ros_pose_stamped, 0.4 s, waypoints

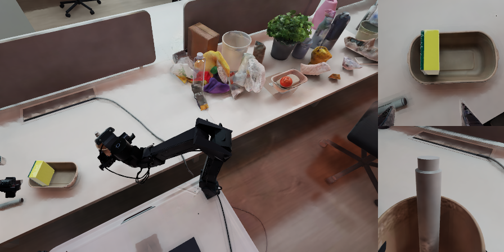R 306 4 149, 82 43 -38, 46 -89 -1, 66. L 281 319 194, 53 -25 -81, -44 -90 -1, 56. Camera -202 -86 862, 51 -28 -82, -46 -89 1
right_pose: {position: {x: 0.3061, y: 0.0039, z: 0.1488}, orientation: {x: -0.806, y: -0.196, z: -0.541, w: 0.137}}
right_gripper: {position: 0.0656}
left_pose: {position: {x: 0.2811, y: 0.3194, z: 0.1942}, orientation: {x: 0.928, y: -0.214, z: 0.299, w: 0.065}}
left_gripper: {position: 0.0556}

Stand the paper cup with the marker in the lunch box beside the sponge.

right_pose: {position: {x: 0.3246, y: 0.1725, z: 0.1535}, orientation: {x: -0.744, y: -0.362, z: -0.506, w: 0.245}}
right_gripper: {position: 0.0642}
left_gripper: {position: 0.0559}
